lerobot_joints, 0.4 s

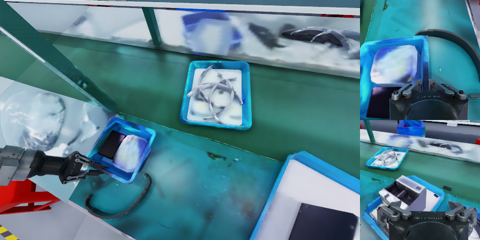R joints -144 48 111 121 55 -31 -48, 295 -471 273, 75 29 -59, 35 -94 -1, 102. L joints 105 -5 -41 -106 -20 0 51, 351 314 47, 15 -50 -85, -99 -1 -17, 15. Camera 434 -7 504, 35 26 -90, 34 -93 -14
{"right_j1.pos": -143.6, "right_j2.pos": 48.4, "right_j3.pos": 111.0, "right_j4.pos": 121.0, "right_j5.pos": 54.6, "right_j6.pos": -31.3, "right_j7.pos": -48.3, "right_grip.pos": 100, "left_j1.pos": 105.4, "left_j2.pos": -5.0, "left_j3.pos": -40.9, "left_j4.pos": -105.6, "left_j5.pos": -19.6, "left_j6.pos": -0.2, "left_j7.pos": 51.5, "left_grip.pos": 14}

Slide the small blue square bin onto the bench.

{"right_j1.pos": -143.6, "right_j2.pos": 48.4, "right_j3.pos": 111.0, "right_j4.pos": 121.0, "right_j5.pos": 54.6, "right_j6.pos": -31.3, "right_j7.pos": -48.3, "right_grip.pos": 100, "left_j1.pos": 105.2, "left_j2.pos": -4.4, "left_j3.pos": -40.5, "left_j4.pos": -105.6, "left_j5.pos": -19.7, "left_j6.pos": -0.4, "left_j7.pos": 51.3, "left_grip.pos": 32}
